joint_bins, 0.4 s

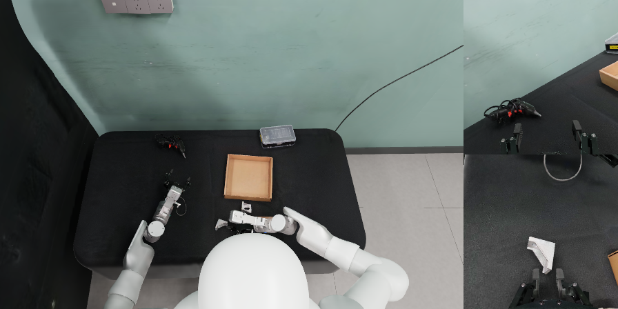R joints 45 43 -77 -96 28 18 23, 395 14 32, 23 73 -64, 97 -17 17, 23. L joints -11 34 26 -80 -14 -8 1, 579 224 96, 95 -30 -12, -32 -89 -33, 70. Camera -5 44 1288, 50 -3 -87, -3 -100 2

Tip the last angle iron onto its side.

158 128 108 114 89 146 150 89 128 128 128 128 128 128 128 255
